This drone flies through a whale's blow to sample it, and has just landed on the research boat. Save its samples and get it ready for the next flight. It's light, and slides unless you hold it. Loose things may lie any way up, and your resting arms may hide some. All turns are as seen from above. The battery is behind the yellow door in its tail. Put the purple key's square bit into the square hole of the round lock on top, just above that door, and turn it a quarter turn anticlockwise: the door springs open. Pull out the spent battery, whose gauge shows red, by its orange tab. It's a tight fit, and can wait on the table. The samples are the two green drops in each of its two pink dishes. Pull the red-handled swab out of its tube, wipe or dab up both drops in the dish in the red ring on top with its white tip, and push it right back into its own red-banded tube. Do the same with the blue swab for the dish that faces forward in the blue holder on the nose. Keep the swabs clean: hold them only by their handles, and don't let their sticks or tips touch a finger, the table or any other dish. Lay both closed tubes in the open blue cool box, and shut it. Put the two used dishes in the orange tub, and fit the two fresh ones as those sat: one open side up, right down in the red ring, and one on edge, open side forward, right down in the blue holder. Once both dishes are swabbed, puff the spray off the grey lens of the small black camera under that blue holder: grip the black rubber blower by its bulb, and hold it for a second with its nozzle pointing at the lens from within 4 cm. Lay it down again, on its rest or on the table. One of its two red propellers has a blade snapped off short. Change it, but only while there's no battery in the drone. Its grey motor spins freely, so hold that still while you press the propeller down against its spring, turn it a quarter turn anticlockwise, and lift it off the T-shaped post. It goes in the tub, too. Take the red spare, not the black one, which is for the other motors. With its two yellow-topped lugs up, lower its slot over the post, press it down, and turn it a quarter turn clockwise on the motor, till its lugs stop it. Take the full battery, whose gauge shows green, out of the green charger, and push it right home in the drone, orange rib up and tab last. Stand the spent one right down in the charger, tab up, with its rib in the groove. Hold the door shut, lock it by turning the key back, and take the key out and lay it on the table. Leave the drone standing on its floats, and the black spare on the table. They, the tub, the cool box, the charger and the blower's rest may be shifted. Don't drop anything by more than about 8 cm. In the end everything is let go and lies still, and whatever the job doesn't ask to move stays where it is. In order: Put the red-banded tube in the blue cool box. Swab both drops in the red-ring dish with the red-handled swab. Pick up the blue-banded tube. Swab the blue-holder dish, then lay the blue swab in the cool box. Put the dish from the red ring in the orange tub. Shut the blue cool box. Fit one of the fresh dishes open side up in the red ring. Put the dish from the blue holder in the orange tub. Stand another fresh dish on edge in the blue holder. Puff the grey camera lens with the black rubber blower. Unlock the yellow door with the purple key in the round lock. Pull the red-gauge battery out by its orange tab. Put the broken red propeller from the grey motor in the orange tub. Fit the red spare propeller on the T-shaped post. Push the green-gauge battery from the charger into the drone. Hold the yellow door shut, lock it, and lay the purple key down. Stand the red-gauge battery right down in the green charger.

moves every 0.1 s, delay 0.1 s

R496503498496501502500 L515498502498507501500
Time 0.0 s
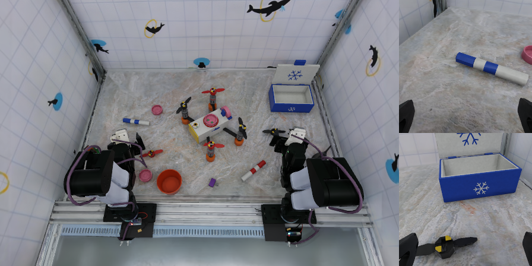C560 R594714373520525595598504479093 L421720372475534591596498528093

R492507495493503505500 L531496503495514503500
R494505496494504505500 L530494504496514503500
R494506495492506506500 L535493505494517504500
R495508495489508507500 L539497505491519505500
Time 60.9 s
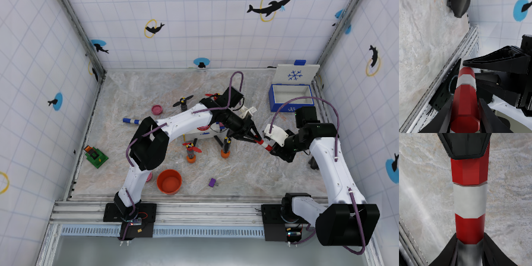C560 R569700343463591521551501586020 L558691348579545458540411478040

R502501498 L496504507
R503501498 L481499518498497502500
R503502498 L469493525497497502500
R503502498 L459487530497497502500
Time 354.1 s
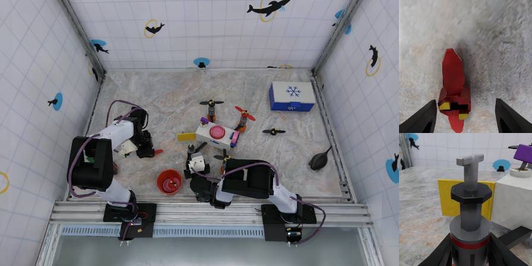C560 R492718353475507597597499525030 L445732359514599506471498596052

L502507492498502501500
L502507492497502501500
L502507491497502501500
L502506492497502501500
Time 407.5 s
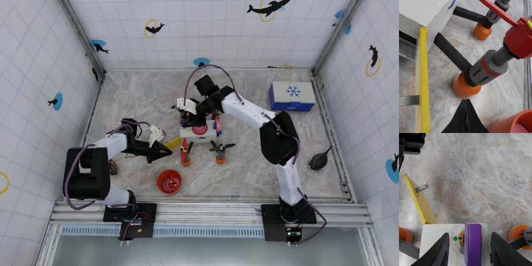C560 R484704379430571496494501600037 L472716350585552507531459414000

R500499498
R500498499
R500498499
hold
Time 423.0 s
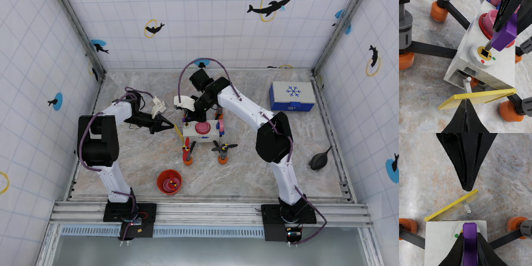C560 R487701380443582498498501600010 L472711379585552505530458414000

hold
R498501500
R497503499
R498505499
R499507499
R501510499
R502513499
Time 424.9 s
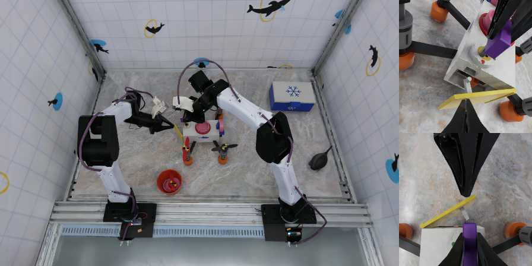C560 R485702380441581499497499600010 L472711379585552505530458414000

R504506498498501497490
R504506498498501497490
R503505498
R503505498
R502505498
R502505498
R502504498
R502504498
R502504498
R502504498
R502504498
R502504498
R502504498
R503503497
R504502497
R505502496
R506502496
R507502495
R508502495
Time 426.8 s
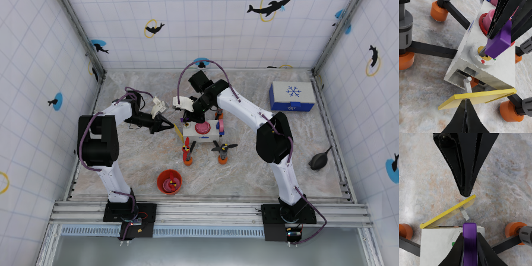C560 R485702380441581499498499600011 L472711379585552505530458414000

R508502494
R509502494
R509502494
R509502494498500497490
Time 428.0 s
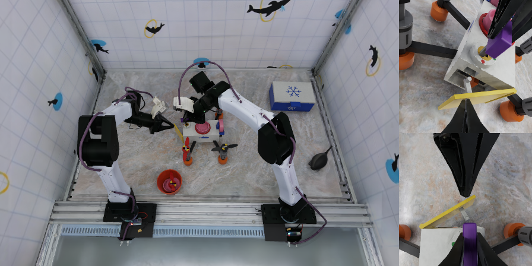C560 R485702380440580501498497600010 L472711379585552505530458414000

R509505494497500496490
R509505494497500497490
R509505494497500497490
R509505494497500496490
R508505495497500496490
R508505495497500497490
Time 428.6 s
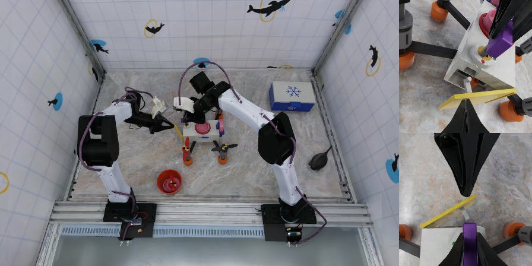C560 R486702380440580501498497600010 L472711379585552505530458414000

R508505495497500496490
R508505495497500497490
R508505495497500497490
R508505495497500497490
R508505495497500497490
R509504494497500497490
R510502494497500497490
R510502494497500497490
R510502494497500497490
R511502493497500497490
R511502493497500497490
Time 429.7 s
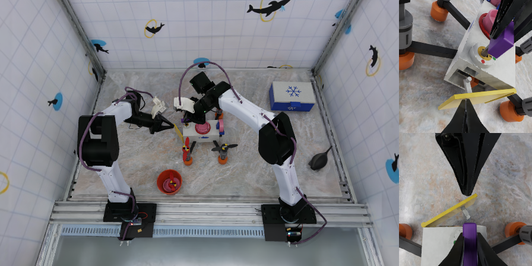C560 R486702380440580501498497600010 L472711379585552505530458414000

R511502493497500497490
R511502494497500497490
R507497495
R506494496
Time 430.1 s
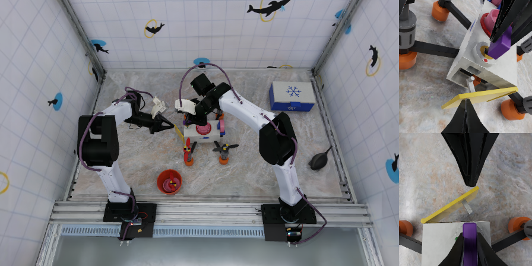C560 R488704379442582500499499600010 L472711379585552505530458414000

R505496496
R505497496
R505497496
R505497496
R505497496
R505497496
R505497496
R505498496
R504497495
R503497496
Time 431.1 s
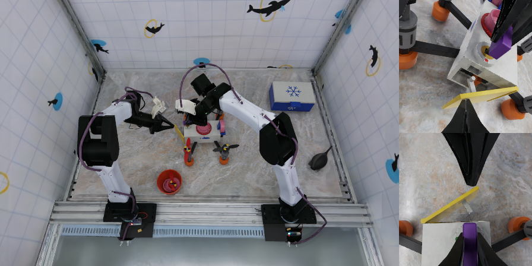C560 R488704378442582500498499600010 L472711379585552505530458414000

R503498497
R502497497
R502498497
R502498497
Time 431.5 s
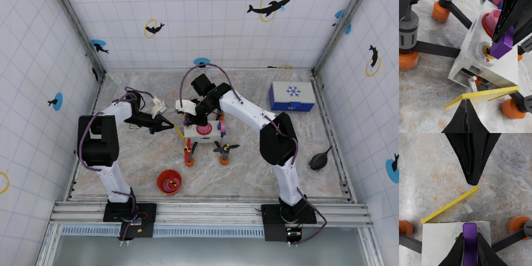C560 R488704378443582499498499600010 L472711379585552505530458414000

R501498498
R500498499
R499498500
R499498501
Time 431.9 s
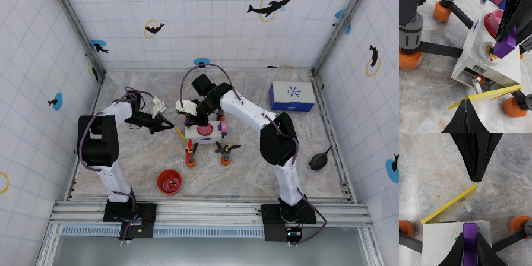C560 R489704377443582498498501600010 L472711379585552505530458414000

R498498502
R498498502
R498498502
R498498502
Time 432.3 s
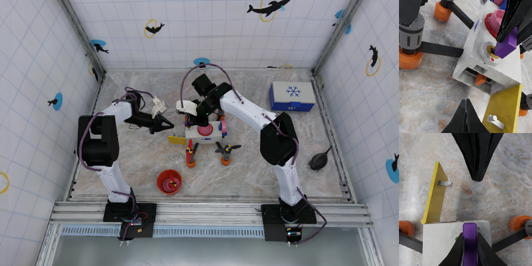C560 R489704377443582498498501600010 L472711379585552505530458414000

R498498502
R498498502
R498498502
R498498502
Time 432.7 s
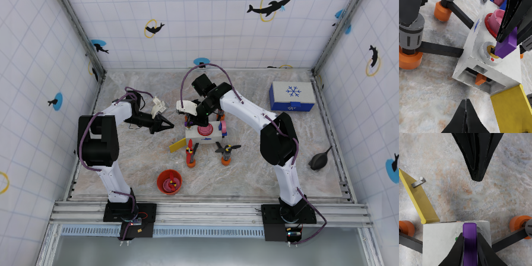C560 R489704377443582498498501600010 L472711379585552505530458414000

R498498502
R498499502 L492493489501499499500
R499500501 L484487477501498499500
R499501501 L484486474
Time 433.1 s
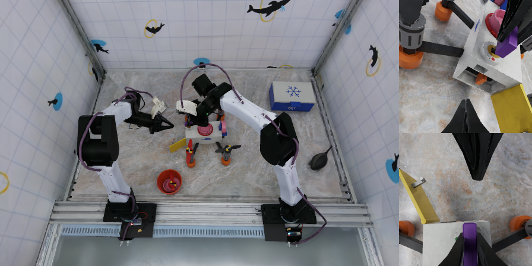C560 R489704377443582498498501600010 L470711378585552506532458415000

R499502501 L488479464
R499503501 L494476457502501499500
R499504501 L496480458
R499504501 L497484455
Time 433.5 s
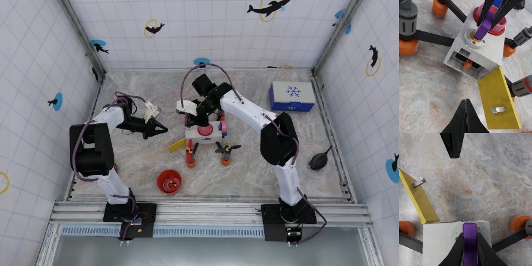C560 R489704377443582498498501600010 L467707371585552509534459415000

R499504501 L498489452
R499504501 L499493457
R499503501 L501500457499502500500
R499503501 L503508457500503500500
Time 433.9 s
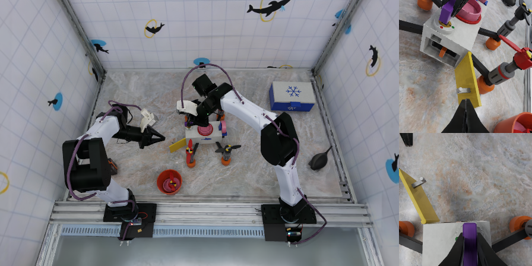C560 R489704377443582498498501600010 L465704359585552509534460415000

R499503501 L510518460499504500500
R499503501 L514519471500504500500
R499503501 L512514485502504500500
R499503501 L515510493503502500500
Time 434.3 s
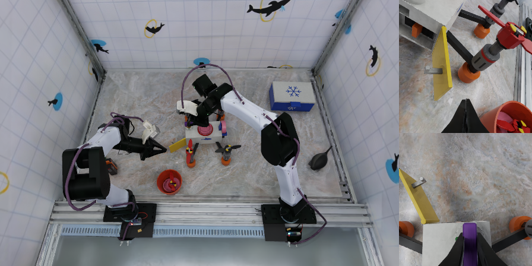C560 R489704377442582498498500600010 L467710349585552505531456416000

R499503501 L516507498503501500500
R499503501 L517507498
R499503501 L512503500
R499503501 L509502500
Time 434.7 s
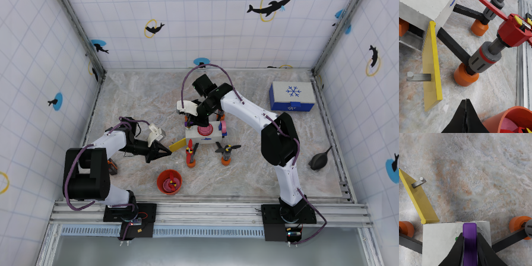C560 R489704377442582498498500600010 L472713348586552503529457414000

R499503501 L509502499
R499503501 L510503497
R499503501 L510503497
R499503501 L510503498
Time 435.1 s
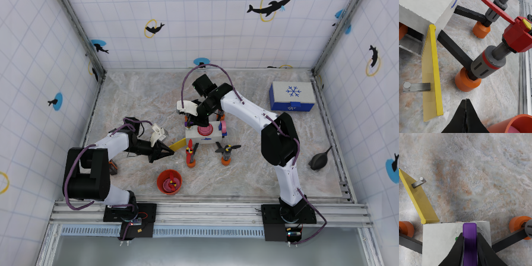C560 R489704377442582498498500600010 L474715349586551504529457415000

R499503501 L510503498
R499503501 L507502498
R499503501 L504500498
R499503501 L502499498
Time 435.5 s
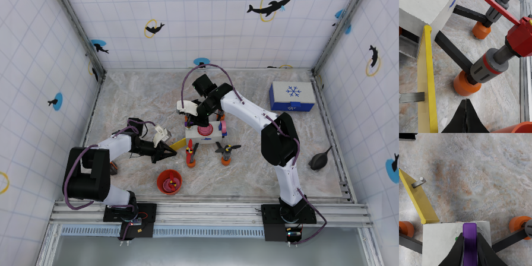C560 R489704377442582498498500600010 L476716349586551504530457415000

R499503501 L502499496
R499503501 L502499496
R499503501 L502500495
R499503501 L501499496
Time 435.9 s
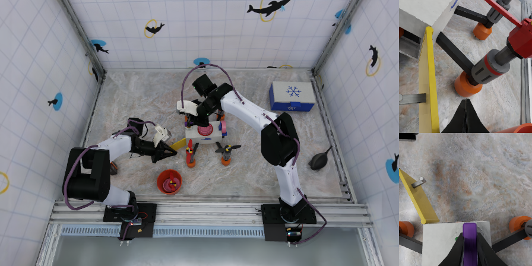C560 R489704377442582498498500600010 L477716349586551504530457415000

R499503501 L501499498
R499503501
R499503501
R499503501
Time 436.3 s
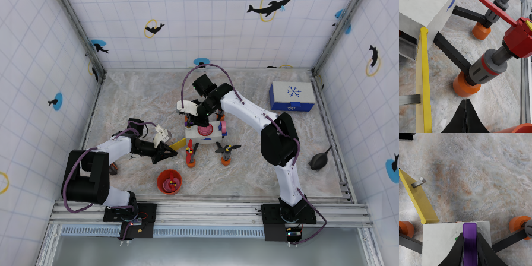C560 R489704377442582498498500600010 L477716349585552505530458414000

R499503501
R499503501
R499503501
R499503501 L494500508
R499503501 L489500516
R499503501 L485499524
R499503501 L482499528
R499503501 L485499528
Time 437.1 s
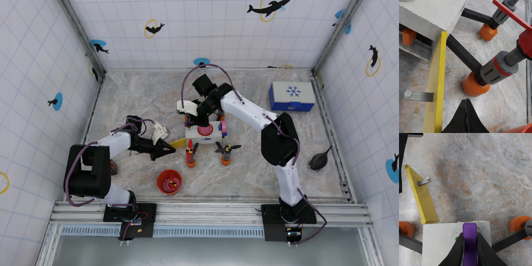C560 R489704377442582498498500600010 L474716354585552506531459414000

R499503501 L488500526
R499503501 L493500526499502498500
R499503501 L496500527498502498500
R499503501 L502500528498501498500
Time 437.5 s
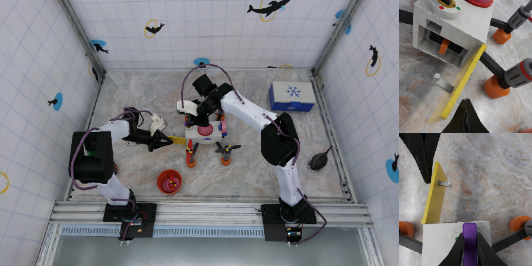C560 R489704377442582498498500600010 L472716364585553506530461413000

R499503501 L505500528498501498500
R499503501 L511500526497500498500
R499503501 L516500525497500498500
R499503501 L514501519497500498500
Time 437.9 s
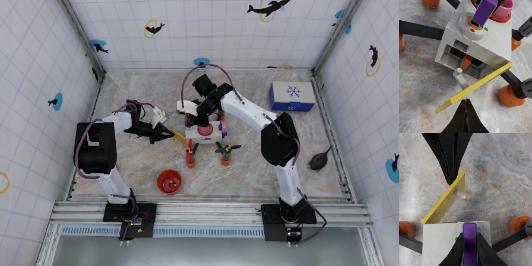C560 R489704377442582498498500600010 L473715371585553505530461413000

R499503501 L514501517
R499503501 L513502516
R499503501 L514502516
R499503501 L512503515
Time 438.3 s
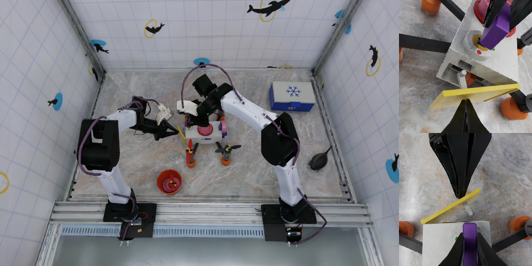C560 R489704377442582498498500600010 L478715374585552504529459413000

R499503501 L511503514
R499503501 L510503513
R499503501 L509503512
R499503501 L509503511
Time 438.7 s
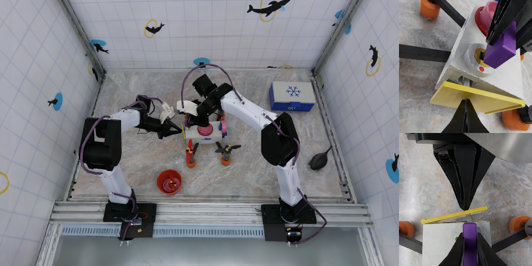C560 R489704377442582498498500600010 L481715375585552504529459414000

R499503501 L509503511
R499503501 L508504511
R499503501 L506504510
R499503501 L504504509
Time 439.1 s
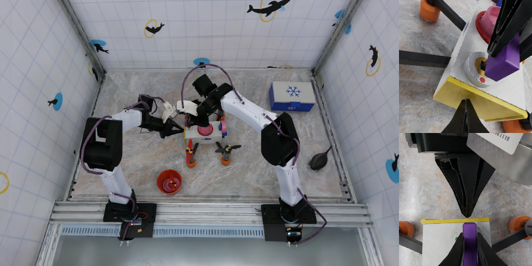C560 R489704377442582498498500600010 L483715376585552504530458414000

R499503501 L504503508
R499503501 L504503508
R499503501 L504503508
R499503501 L504502507
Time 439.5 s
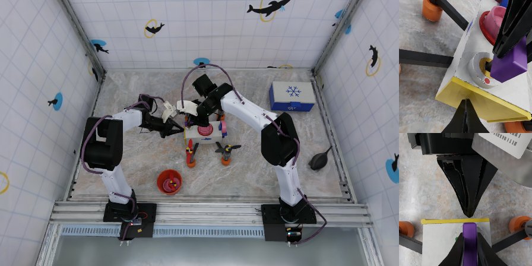C560 R489704377442582498498500600010 L483716377585553505531458415000

R499503501 L504500504
R499503501 L504498502
R499503501 L503497501
R499503501 L503497501
